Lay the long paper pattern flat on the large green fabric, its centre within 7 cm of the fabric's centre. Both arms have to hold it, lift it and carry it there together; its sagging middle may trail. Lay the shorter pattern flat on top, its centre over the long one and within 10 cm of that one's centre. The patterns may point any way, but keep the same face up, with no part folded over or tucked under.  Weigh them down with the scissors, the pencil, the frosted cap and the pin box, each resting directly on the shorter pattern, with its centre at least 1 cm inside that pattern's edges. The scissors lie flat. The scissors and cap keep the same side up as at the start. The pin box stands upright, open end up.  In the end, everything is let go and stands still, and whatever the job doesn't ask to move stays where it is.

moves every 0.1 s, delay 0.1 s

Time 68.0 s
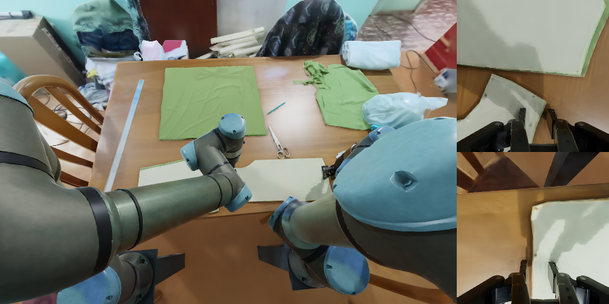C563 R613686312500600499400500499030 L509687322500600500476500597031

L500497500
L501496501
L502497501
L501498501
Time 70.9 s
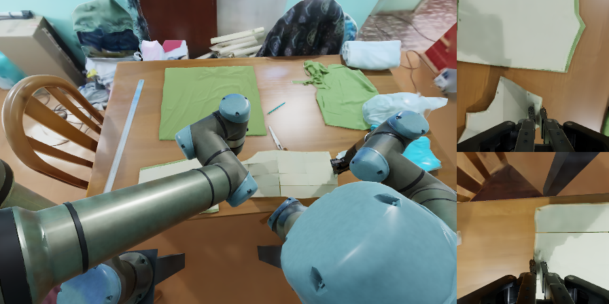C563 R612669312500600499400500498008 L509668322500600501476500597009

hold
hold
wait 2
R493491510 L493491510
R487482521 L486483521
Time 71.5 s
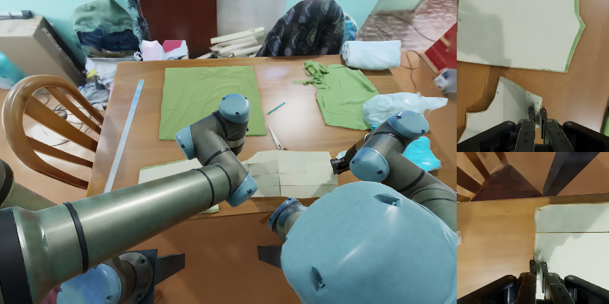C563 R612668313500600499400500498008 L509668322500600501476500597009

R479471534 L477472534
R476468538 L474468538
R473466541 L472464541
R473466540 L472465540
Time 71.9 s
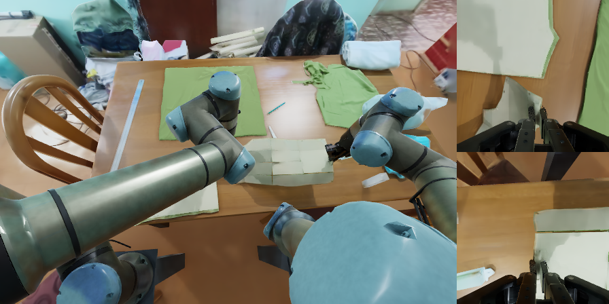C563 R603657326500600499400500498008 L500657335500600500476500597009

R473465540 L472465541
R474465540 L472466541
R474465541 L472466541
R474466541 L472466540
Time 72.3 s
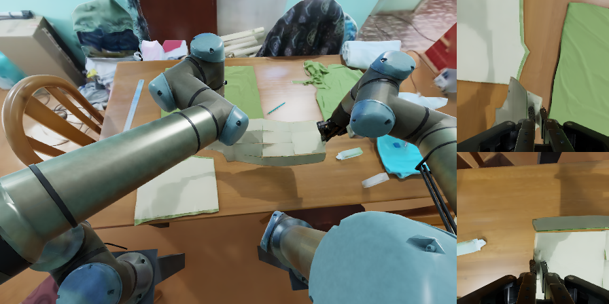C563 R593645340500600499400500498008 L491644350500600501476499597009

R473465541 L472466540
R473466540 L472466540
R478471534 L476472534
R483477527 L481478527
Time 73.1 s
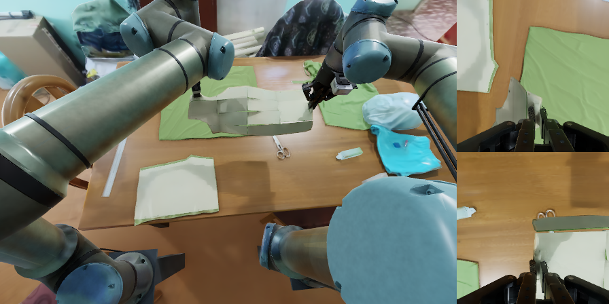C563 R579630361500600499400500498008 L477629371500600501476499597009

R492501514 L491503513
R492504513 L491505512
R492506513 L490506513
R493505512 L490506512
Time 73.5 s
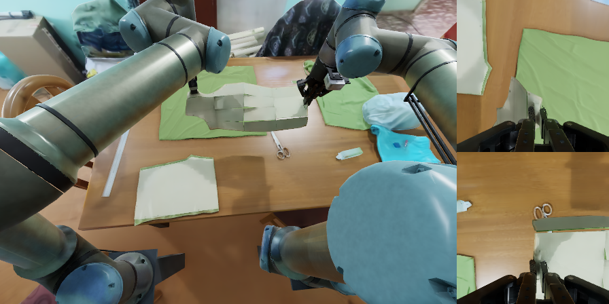C563 R576631365500600499400500498008 L474631375500600501476500597009

R493506512 L491507512
R493507512 L492509511
R493508513 L492509512
R493508512 L491509512
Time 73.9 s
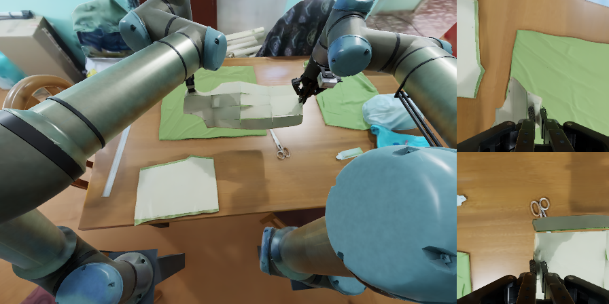C563 R573634369500600499400500498008 L471633379500600501476500597009

R493508512 L491508512
R493508511 L491509511
R493508512 L492509511
R493508512 L492509511
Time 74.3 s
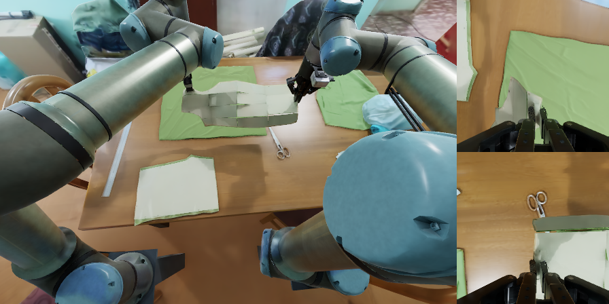C563 R571637373500600499400500498008 L468637383500600501476500597009

R493508512 L492509512
R493508512 L491509512
R493508512 L491509512
R493508512 L491509511
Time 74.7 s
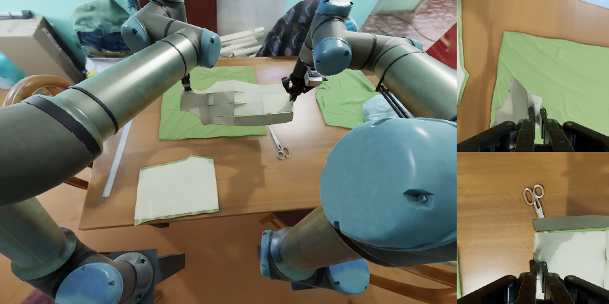C563 R568641378500600499400500498008 L465640387500600501476500597009

R493508512 L492509511
R493508512 L491509511
R493508512 L491509512
R493508512 L491509511
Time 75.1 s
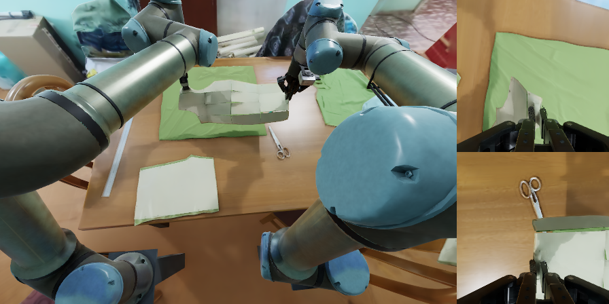C563 R565644382500600499400500498008 L462643391500600501476500597009

R493508512 L492509511
R493508512 L492509511
R493509512 L491509512
R493508512 L491509512
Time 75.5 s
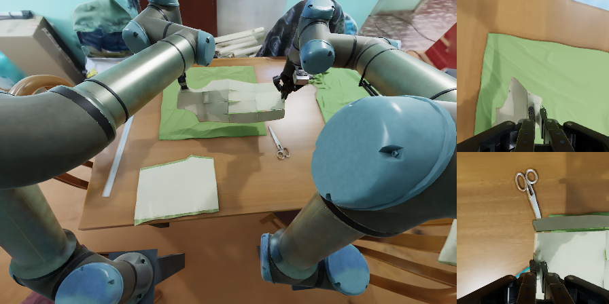C563 R563647386500600499400500498008 L460646395500600501476500597009

R493508512 L491509511
R493508512 L492509511
R493509512 L491509511
R493508512 L491509512
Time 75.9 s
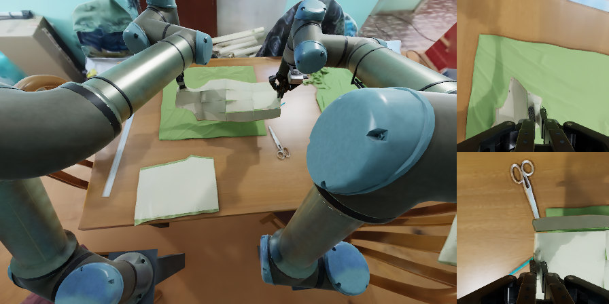C563 R560650390500600499400500498007 L457649399500600501476500597009

R493508512 L491510511
R493508512 L492510511
R493509512 L491509511
R493508512 L491508512
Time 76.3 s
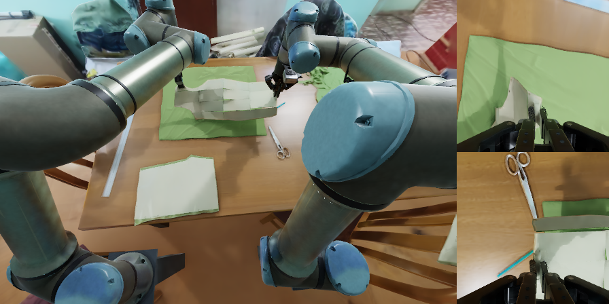C563 R557653394500600499400500498007 L454653403500600501476500597009

R493508512 L491509512
R493508512 L492510511
R493509512 L491510511
R493508512 L491509511
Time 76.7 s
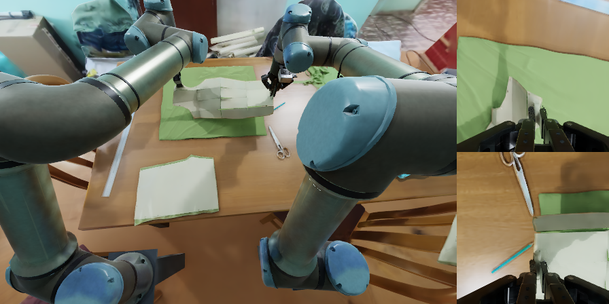C563 R554657398500600499400500498007 L452656408500600501476500597009

R493508512 L491509511
R493508512 L492509511
R492509512 L491509512
R493509512 L491509511
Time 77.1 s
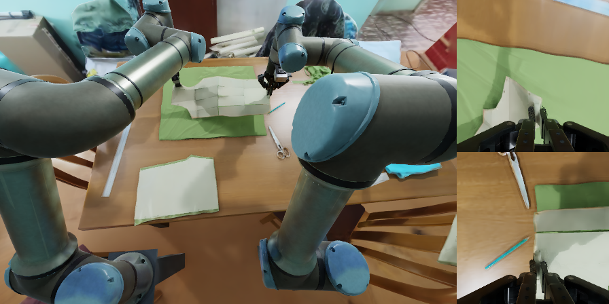C563 R552660402500600499400500498007 L449659412500600501476499597009

R493509512 L491509511
R493508512 L491510511
R492508512 L491510512
R493508512 L491510510
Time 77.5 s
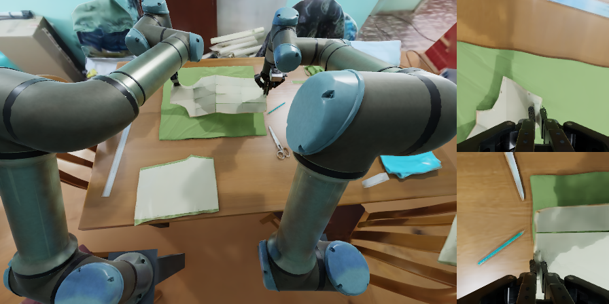C563 R549663406500600499400500498007 L446662416500600501476499597009

R493509511 L492510510
R494510511 L492510510
R493511511 L491511510
R494510511 L491511510
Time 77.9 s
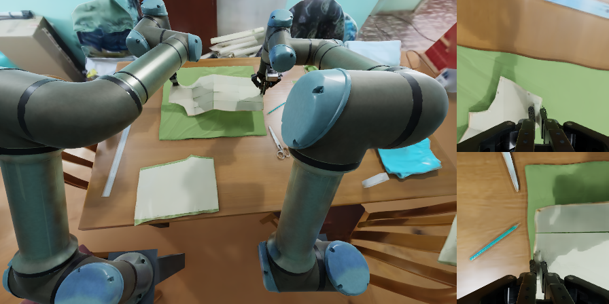C563 R546667410500600499400500498007 L444666419500600501476499597009

R494511509 L492513508
R496513508 L494514507
R496515507 L494515506
R497514507 L495514506
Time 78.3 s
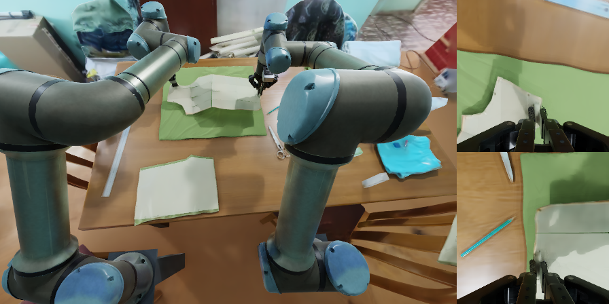C563 R545671412500600499400500498007 L442670422500600501476500597009

R498514505 L495515505
R499515503 L496516503
R500516502 L496517502
R500516501 L496517500
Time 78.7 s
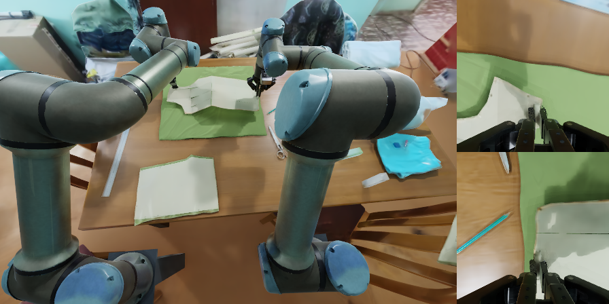C563 R544677414500600500400500498007 L441676424500600501476499597009

R500516501 L496517500
R501517500 L497517500
R501513500 L498513500
R501508500 L498509500
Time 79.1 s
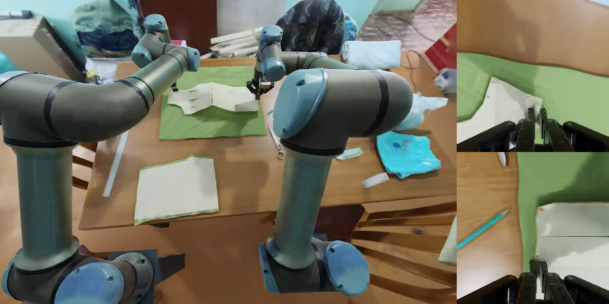C563 R544682414500600499400500498007 L440681424500600501476499597009

R500503500500500500523 L498505499499500500522
R501502500500500500523 L498503499499500500522
R501501500500500500523 L498501499500500500522
R501500500500500500513 L498500500500500500512
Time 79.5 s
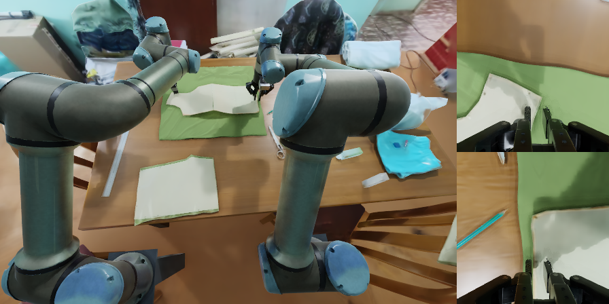C563 R544683414500600500400500498029 L440682424500600500476500597030

R500485498 L498485498
R499469496 L498466496
R496459493 L498460491
R494461491 L498462488
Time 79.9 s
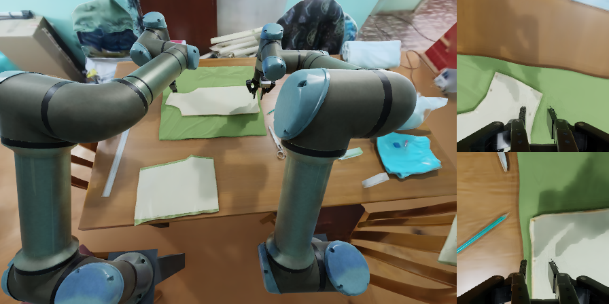C563 R543675413500600499400500498031 L440674423500600500476500597030

R495477493 L498478491
R498489496 L499490495
hold
hold
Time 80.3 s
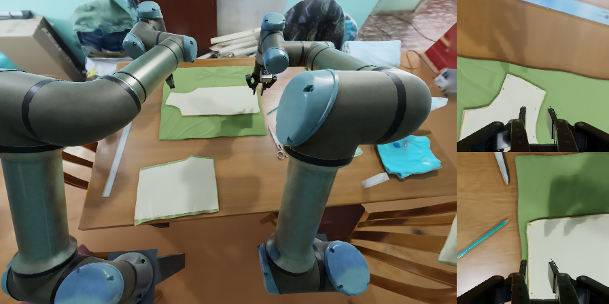C563 R542669411500600499400500498031 L439669420500600500476500597030

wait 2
L500499498500499500500
L501496493500496500500
L501492484500493500500
L502489474500489500500
L502487465500486501500
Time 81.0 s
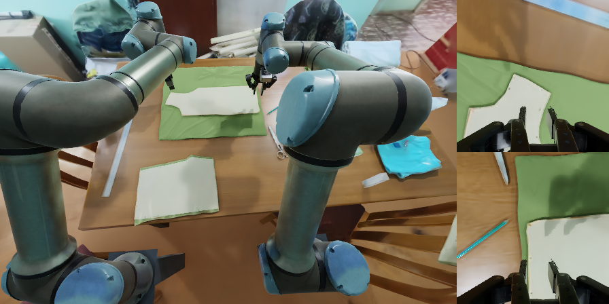C563 R542669411500600499400500498031 L439667415500600500469500595030

L501485456500483501500
L500485448500481500500
L498486439501478500500
L497488432500476500500
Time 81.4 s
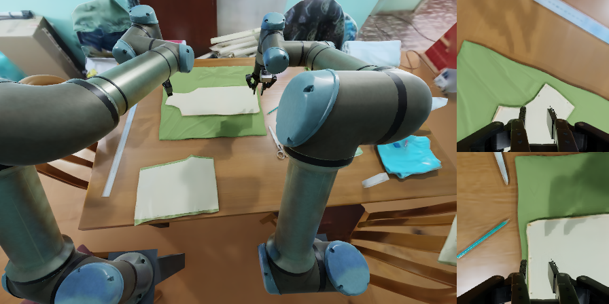C563 R542669411500600499400500498031 L439662397500600500447500585030

L494491425500474500500
L492495420500473500500
L490500415500473500500
L488504412500473500500
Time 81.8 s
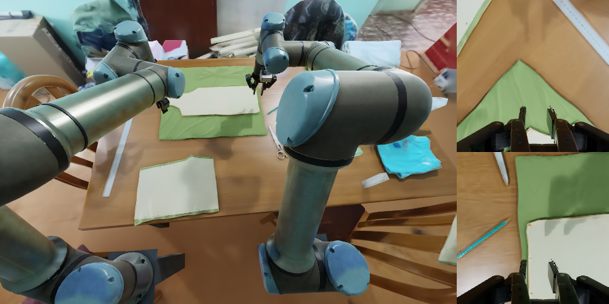C563 R542669411500600499400500498031 L437660368500600500422500563030

L485509411500473500500
L483513410500472500500
L482518413500473500500
L481521416500475500500
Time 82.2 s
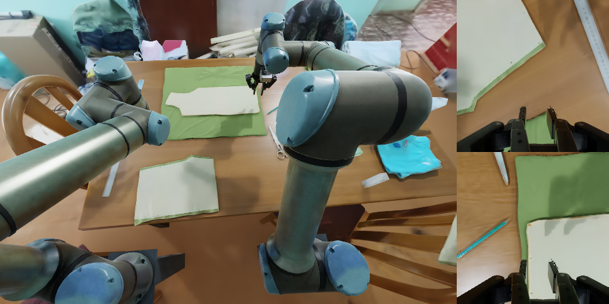C563 R542669411500600499400500498031 L431664336500600500405500532030

L481524422500477500500
L481525428500478500500
L482525437500480500500
L485523446500483500500
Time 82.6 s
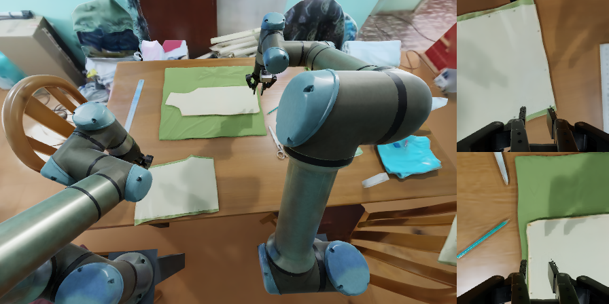C563 R542669411500600499400500498031 L424673308500600500400500504030

L487520457500487500500
L491516468500491500500
L494510481500494500500
L498504492
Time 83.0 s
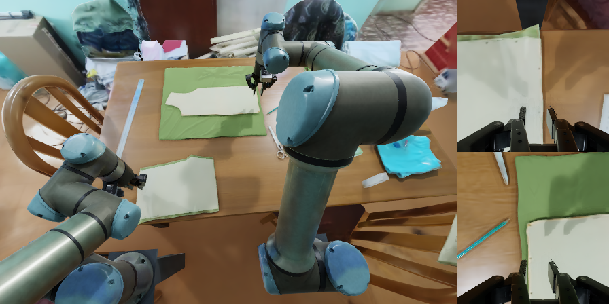C563 R542669411500600499400500498031 L420679296500600500400500491030

L499501498
hold
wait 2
R494500495
R477501480
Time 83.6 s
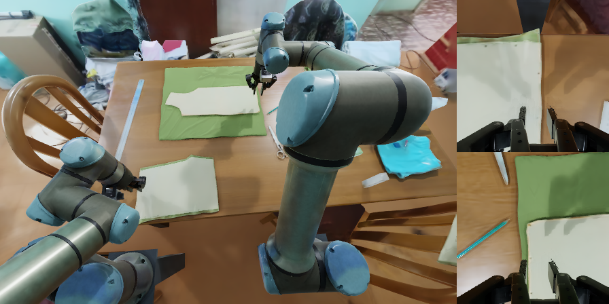C563 R542669410500600499400500498031 L420679295500600500401500490030

R453502457500498500500
R433504432
R423506409500496500500
R422508390500496500500
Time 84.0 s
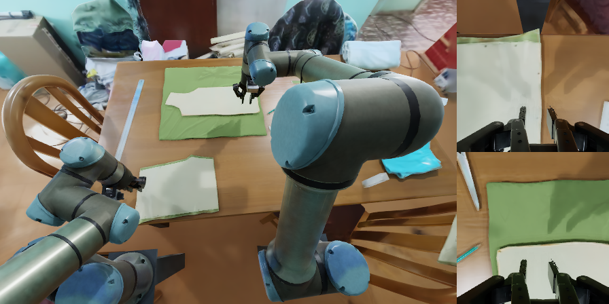C563 R521671389500600499400500495031 L420679295500600500401500490030

R428510376500495500500
R439513369501496500500
R454515368501496500500
R470516377500496500500
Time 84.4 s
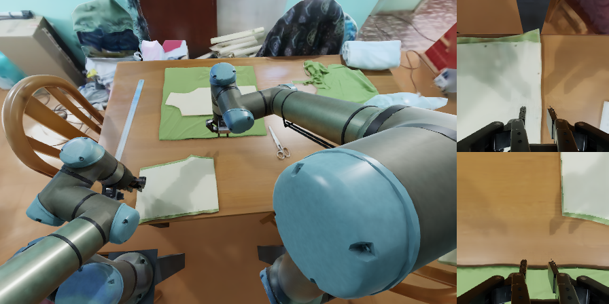C563 R498675342500600500401500490031 L420679295500600500401500490030

R484514393500497500500
R493512418
R498508448500499500500
R500504478
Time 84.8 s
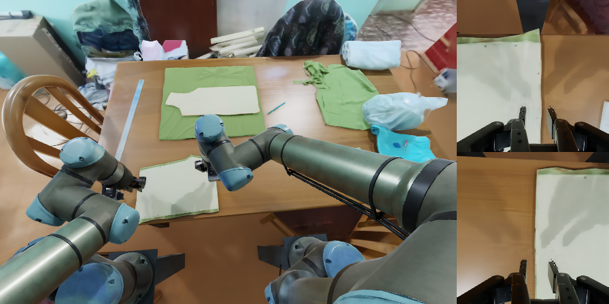C563 R494679309500600500401500487031 L420679295500600500401500490030

R500501495
hold
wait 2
R499506502 L500505500
R498511504500499500500 L500511500
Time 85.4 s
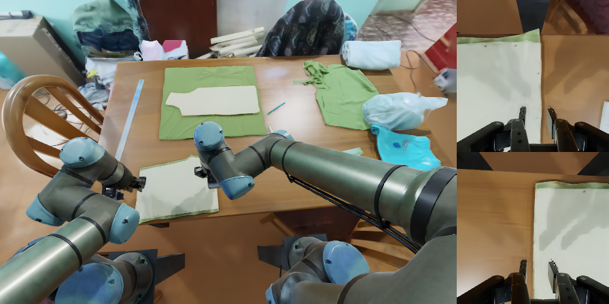C563 R494680308500600500401500486031 L420679295500600500401500490030

R499516504 L500515499
R500516502 L500515499
R501514500 L500512500
R501510500 L500509500
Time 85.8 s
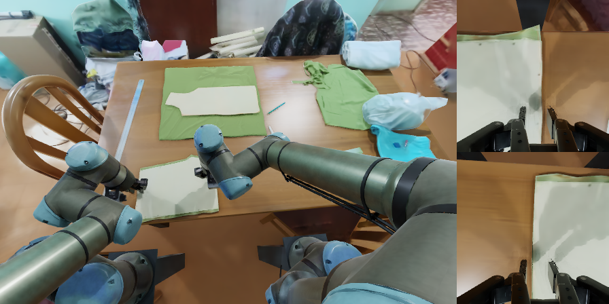C563 R494685309500600500401500485031 L420685295500600500401500490030

R501506500500500500469 L500505500500500500470
R501503500500500500469 L500502500500500500470
R501501500500500500470 L500500500500500500470
R501501500500500500485 L500499500500500500486
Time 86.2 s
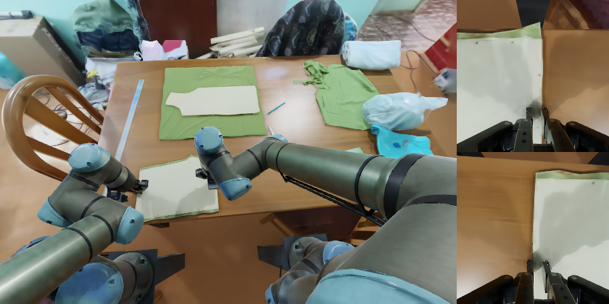C563 R494686309500600500401500485008 L420686295500600500401500490009

R501501500500500500492 L500500500500500500492
R500501500500500500492 L501500501500500500492
R500486500500500500492 L501486501500500500492
R499472500 L501471501
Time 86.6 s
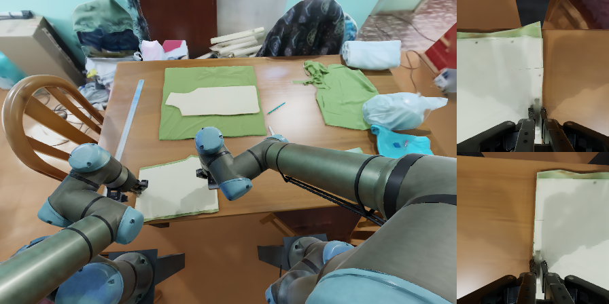C563 R494686309500600500401500485008 L420685295500600499401500490009

R499453500 L501453501
R499447500 L501447500
R499462500 L501463500
R499483501 L500484501
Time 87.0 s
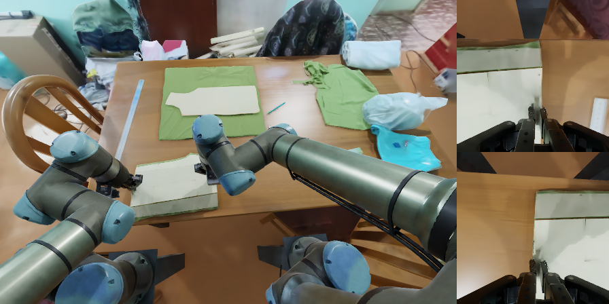C563 R494669309500600500401500485008 L420668295500600500401500490009

hold
hold
hold
hold
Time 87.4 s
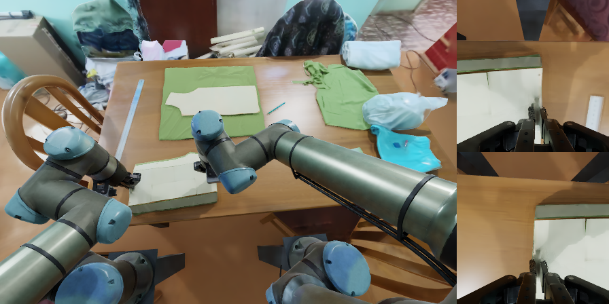C563 R494669309500600500401500485008 L420668295500600499401500490009

hold
hold
hold
hold
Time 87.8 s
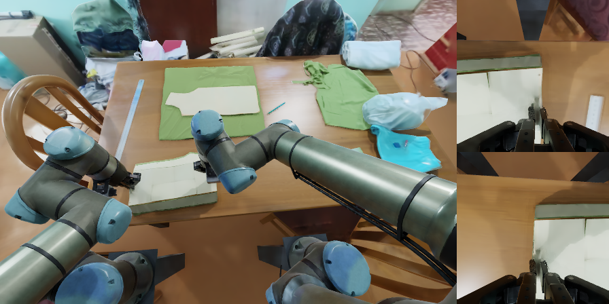C563 R494669309500600500401500485008 L420668295500600500401500490009

hold
hold
hold
R502492510 L503492510
R505484521 L505485521
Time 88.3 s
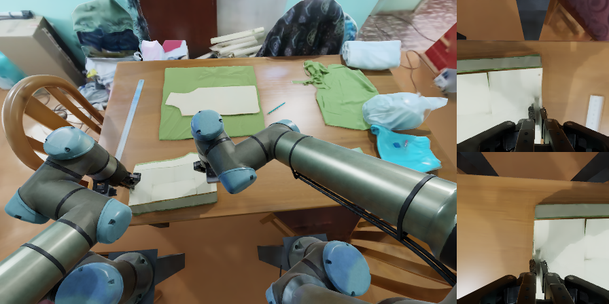C563 R494668310500600500401500485008 L420668296500600500401500490009

R509475535 L508475534
R510472540 L509473539
R511469543 L510469542
R511470542 L510470542
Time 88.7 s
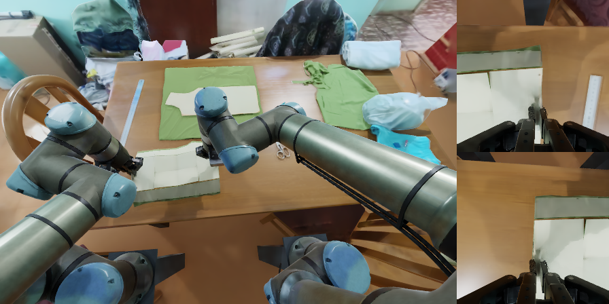C563 R497659323500600500401500485008 L424658309500600500401500490009

R511470542 L510470542
R511470542 L510471542
R511470543 L509470542
R511470543 L509470542
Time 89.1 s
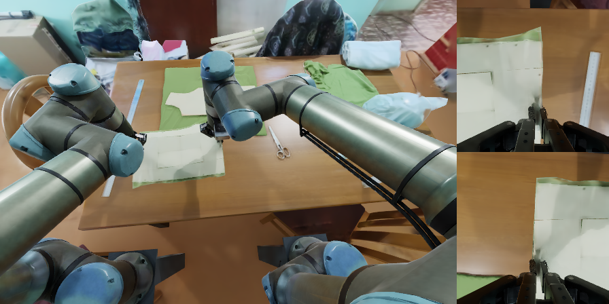C563 R500649337500600500401500485008 L427648323500600500401500490009

R511470543 L509470542
R511470542 L510470541
R509475535 L508475534
R507480528 L506480528
